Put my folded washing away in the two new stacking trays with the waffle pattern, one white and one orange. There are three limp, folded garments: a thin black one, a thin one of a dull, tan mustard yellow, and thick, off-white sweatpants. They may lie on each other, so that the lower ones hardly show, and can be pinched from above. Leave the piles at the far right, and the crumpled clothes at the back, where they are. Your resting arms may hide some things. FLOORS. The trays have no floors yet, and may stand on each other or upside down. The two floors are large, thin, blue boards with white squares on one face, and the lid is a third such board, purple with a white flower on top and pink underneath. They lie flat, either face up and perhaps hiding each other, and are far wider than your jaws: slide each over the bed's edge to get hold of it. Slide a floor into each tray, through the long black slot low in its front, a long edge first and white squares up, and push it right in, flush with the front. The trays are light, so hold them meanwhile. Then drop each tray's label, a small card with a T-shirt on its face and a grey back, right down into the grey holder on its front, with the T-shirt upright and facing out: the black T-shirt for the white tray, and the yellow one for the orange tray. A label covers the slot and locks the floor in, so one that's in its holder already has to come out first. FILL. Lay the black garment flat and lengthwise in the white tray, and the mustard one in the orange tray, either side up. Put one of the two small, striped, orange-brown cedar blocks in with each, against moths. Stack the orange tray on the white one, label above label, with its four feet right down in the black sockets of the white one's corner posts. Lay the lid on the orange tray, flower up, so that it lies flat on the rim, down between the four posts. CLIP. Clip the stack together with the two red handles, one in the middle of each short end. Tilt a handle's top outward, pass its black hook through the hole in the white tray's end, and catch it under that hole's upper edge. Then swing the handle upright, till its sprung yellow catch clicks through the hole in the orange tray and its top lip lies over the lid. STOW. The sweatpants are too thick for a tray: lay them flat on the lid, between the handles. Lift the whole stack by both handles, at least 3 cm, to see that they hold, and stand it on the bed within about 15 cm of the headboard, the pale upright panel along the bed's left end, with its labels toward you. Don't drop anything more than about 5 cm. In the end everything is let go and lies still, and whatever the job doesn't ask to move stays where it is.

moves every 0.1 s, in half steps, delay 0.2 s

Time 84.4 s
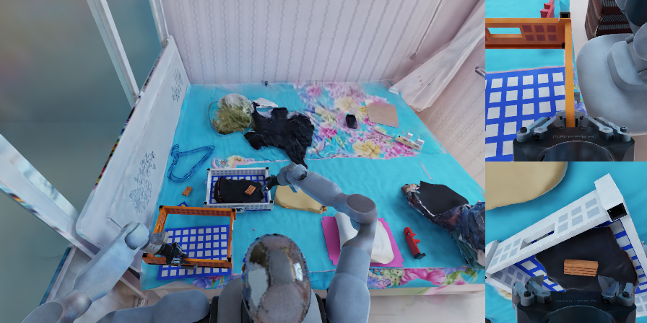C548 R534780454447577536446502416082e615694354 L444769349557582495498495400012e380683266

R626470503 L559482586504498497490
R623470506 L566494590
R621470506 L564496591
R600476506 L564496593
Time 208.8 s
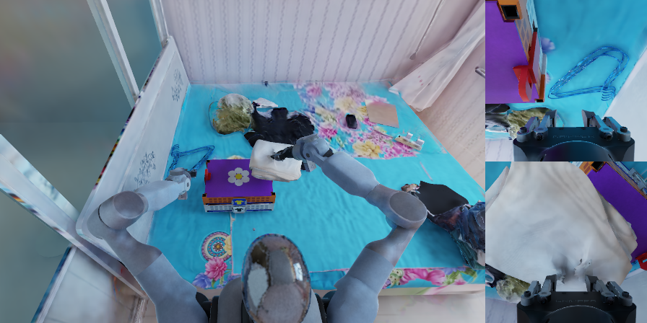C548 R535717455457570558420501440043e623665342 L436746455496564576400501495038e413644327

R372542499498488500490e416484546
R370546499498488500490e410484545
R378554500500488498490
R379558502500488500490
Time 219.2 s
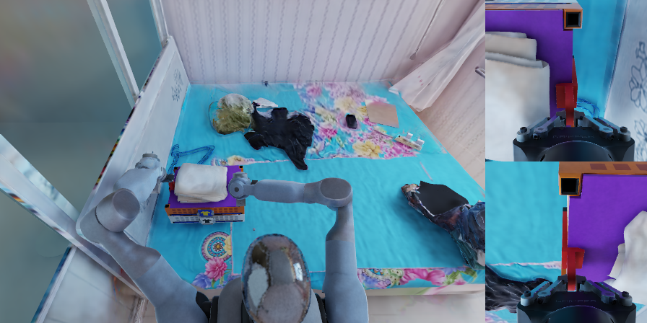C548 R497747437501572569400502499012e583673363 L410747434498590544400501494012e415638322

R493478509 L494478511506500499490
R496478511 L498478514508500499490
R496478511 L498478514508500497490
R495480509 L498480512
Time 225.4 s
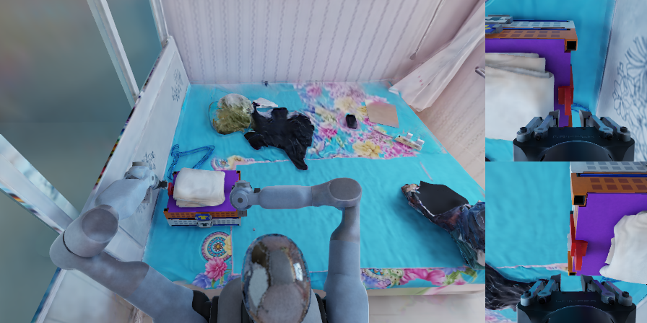C548 R500741423500571570400500500030e589669361 L408740421497589546400500494030e409633304

hold
hold
hold
hold
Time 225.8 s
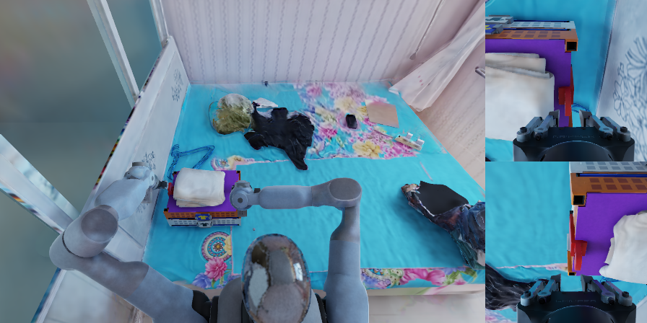C548 R500741423500571570400500500030e589669361 L408740420498589546400501494030e408633304

hold
hold
hold
hold
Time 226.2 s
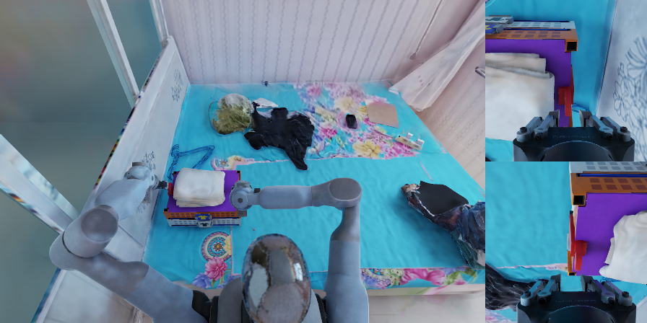C548 R500741423500571570400500500030e589669361 L408740420498589546400501494030e408633304

hold
hold
hold
hold
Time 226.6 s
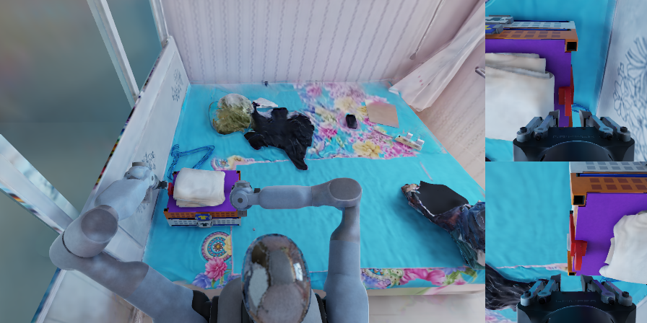C548 R500741423500571570400500500030e589669361 L408740420498589546400501494030e408633304

done
